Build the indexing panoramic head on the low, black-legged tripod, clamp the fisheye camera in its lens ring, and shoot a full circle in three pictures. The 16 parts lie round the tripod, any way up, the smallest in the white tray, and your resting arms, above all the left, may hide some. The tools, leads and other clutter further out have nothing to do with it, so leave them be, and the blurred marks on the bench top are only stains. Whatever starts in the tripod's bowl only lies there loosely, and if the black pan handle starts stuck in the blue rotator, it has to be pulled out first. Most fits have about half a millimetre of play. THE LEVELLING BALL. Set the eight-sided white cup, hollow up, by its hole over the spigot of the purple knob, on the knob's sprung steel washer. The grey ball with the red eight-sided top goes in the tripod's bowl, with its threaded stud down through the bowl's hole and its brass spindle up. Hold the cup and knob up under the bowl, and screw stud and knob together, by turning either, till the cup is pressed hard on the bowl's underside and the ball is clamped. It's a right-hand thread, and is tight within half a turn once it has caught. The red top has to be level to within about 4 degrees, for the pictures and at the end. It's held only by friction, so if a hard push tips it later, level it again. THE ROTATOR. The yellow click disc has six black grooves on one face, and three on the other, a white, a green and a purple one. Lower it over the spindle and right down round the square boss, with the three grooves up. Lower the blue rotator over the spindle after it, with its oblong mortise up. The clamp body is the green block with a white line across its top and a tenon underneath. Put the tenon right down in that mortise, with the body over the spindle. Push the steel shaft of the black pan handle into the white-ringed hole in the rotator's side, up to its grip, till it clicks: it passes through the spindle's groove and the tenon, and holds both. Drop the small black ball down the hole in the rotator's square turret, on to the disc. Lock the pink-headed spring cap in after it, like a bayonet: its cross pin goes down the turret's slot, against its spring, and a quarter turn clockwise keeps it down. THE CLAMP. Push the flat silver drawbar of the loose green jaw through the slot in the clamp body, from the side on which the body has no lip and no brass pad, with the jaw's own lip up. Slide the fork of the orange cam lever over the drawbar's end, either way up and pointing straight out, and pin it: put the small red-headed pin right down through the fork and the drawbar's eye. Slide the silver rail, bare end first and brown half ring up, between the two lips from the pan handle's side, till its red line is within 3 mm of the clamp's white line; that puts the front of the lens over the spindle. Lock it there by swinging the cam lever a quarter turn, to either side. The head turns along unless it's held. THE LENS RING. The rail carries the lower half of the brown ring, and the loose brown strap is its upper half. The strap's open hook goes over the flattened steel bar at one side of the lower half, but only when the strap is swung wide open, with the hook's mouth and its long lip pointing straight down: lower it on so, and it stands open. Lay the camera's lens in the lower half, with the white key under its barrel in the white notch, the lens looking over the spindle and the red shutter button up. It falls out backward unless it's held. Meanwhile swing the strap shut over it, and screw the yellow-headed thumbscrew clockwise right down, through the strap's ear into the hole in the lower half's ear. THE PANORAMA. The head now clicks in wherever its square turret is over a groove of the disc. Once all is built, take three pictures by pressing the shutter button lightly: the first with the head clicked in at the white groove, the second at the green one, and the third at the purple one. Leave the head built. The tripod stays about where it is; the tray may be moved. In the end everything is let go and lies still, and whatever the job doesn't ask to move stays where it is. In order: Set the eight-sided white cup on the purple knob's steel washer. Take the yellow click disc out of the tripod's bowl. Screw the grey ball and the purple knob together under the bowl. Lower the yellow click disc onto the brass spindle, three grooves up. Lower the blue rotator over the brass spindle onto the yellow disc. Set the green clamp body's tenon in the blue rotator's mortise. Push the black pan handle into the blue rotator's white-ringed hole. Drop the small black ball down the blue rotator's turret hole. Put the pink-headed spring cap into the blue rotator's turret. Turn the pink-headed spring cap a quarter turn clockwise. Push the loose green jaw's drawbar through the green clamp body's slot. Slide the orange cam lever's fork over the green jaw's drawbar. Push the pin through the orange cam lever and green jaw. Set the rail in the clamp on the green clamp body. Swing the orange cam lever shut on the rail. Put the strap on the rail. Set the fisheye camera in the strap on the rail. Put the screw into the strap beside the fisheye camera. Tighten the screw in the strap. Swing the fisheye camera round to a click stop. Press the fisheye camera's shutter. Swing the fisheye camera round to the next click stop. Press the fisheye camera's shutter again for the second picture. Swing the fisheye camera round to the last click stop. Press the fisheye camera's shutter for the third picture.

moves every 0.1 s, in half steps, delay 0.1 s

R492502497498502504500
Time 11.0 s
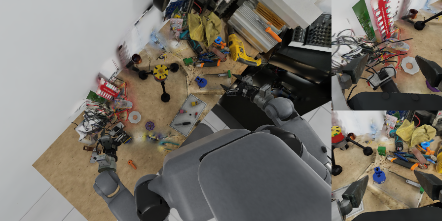C584 R585729318448559562578504562089e657663189 L432730258489558581599499514088e496689126

R482504493497502510500
R461506487495506520500
R447510481492508527500
R436514476490510533500e479528487
R432514476490510535500
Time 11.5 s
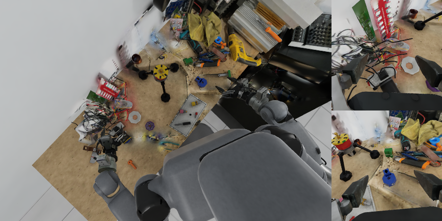C584 R575730315441552562579521558089e654667187 L432730258489558581599499514088e496689126

R430518473488510535500
R430516475488508535500
R457510485491506523500
R455512485491500519500
R441512480489498523500
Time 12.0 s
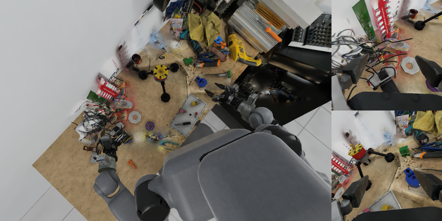C584 R562733310433543561575543551089e649674185 L432730258489558581599499514088e496689126

R449510481491498521500
R447510480491494519500
R438514478489490521500
R440514478489490519500
R440514478489488519500
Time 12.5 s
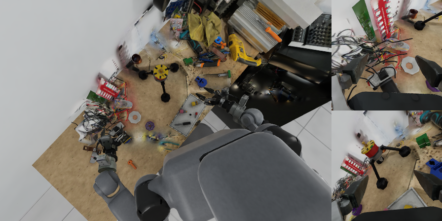C584 R548736304424535554563560550089e647681187 L432730258489558581599499514088e496689126

R432514474487486519500
R438514478489486517500
R438512478493482513500
R434516476493480509500
R438514478494480506500
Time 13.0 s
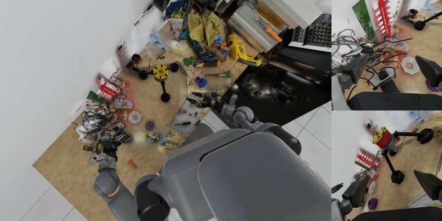C584 R531740297412529539546572551089e646691196 L432730258489558581599499514088e496689126

R436510478496478504500
R434514476498474500500
R436510478498474500500
R436512478500474498500e510532586
R434514476502474496500e510530596
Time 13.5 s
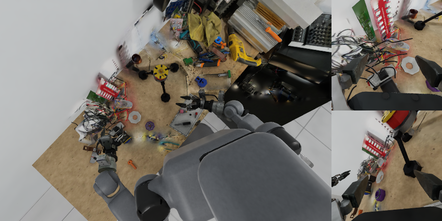C584 R517743292406529521535575556089e645699209 L432730258489558581599499514088e496689126

R444512478502476496500
R442512478505476492500
R436516476509474487500
R453506485507482491500e502512584
R451504487509482489500e500508594
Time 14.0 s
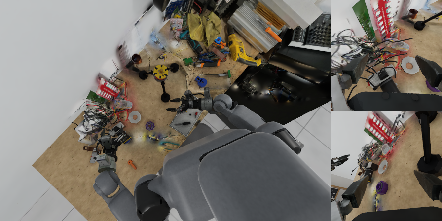C584 R501746286406535502527570566089e642707230 L432730258489558581599499514088e496689126

R444518476515474481500
R430510473517472481500
R428508477517474481500e451522613
R428506479519476481500e462496655
R436514478522476476500
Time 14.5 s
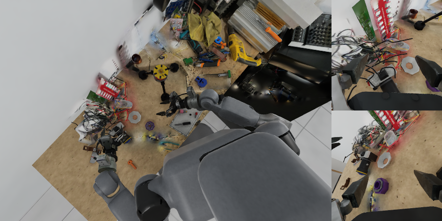C584 R487751280415552489524556579089e634710255 L432730258489558581599499514088e496689126

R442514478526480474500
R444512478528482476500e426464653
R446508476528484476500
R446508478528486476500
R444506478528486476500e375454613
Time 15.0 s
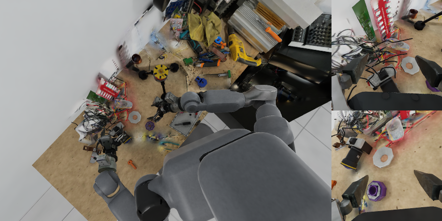C584 R475755275429570492524535591089e619704287 L432730258489558581599499514088e496689126

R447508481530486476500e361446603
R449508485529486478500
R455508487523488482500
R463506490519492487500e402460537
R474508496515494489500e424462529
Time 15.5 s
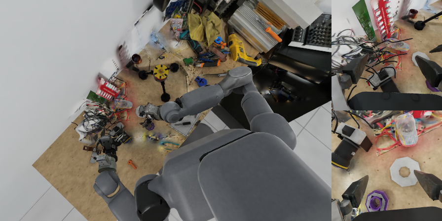C584 R464757271445583502520511597089e590695305 L432730258489558581599499514088e496689126

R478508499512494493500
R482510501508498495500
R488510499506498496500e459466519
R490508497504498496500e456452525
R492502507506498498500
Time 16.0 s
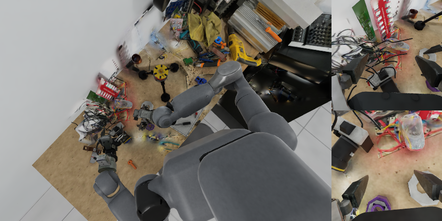C584 R460759269449586506518503598089e577689309 L432730258489558581599499514088e496689126

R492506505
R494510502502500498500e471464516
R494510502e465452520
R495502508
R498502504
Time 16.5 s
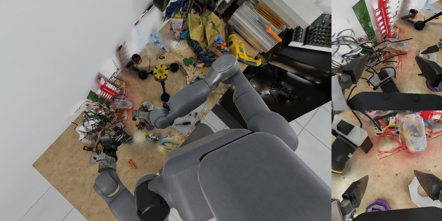C584 R458761270450586508517501599089e571681313 L432730258489558581599499514088e496689126

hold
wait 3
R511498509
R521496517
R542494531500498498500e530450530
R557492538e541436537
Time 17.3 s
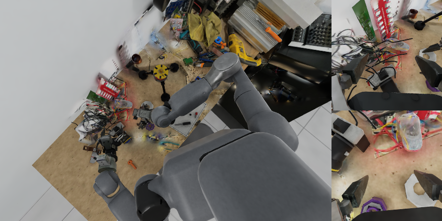C584 R462761272451587506516502599089e574677315 L432730258489558581599499514088e496689126

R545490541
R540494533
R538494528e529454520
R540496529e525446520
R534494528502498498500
